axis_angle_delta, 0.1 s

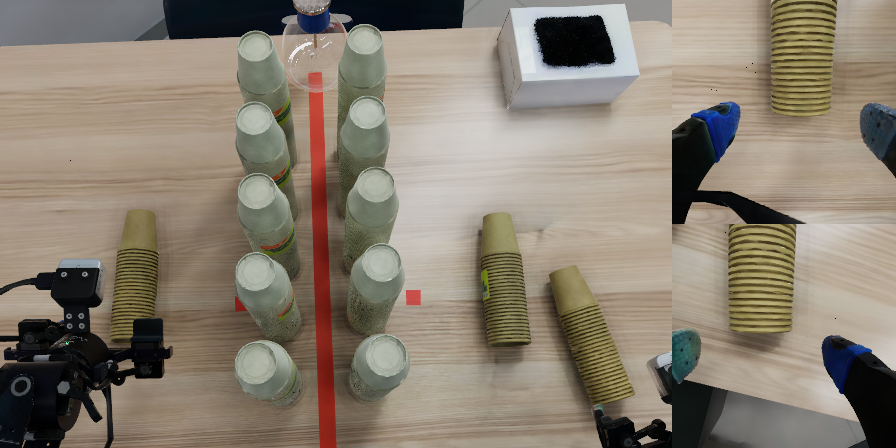R 148 -347 61, 47 12 -88, 21 -98 -2, 77. L 256 234 75, 43 -1 -90, -4 -100 -1, 77. Camera 131 -12 818, 31 -2 -95, -5 -100 0

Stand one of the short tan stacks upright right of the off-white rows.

right position: 2.7 0.7 0.4; rotation: 0.17 0.98 -0.04 8.5; gripper: 7.8
left position: 0.0 0.0 0.0; rotation: -0.42 -0.37 -0.83 0.2; gripper: 7.8
